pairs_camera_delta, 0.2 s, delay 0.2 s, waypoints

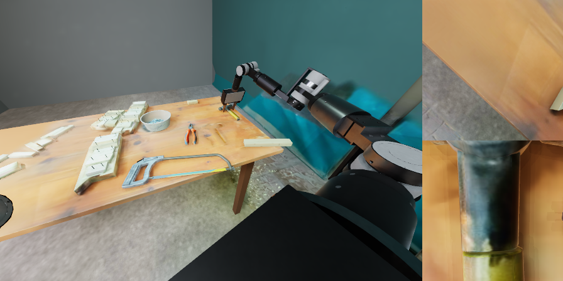R 126 -228 984, -12 54 84, 92 -25 29, 71. L -619 105 204, -32 34 88, 44 -77 46, 74. Base. Head -34 38. Camera 458, 0 -78 -62

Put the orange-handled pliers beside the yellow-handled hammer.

R: position x=+0 y=-25 z=-33 grip=+3 | L: position x=+0 y=+0 z=+0 | base forward=+0 left=+0 turn_left=+0.0 | head pan=+0.3 tilt=-0.1
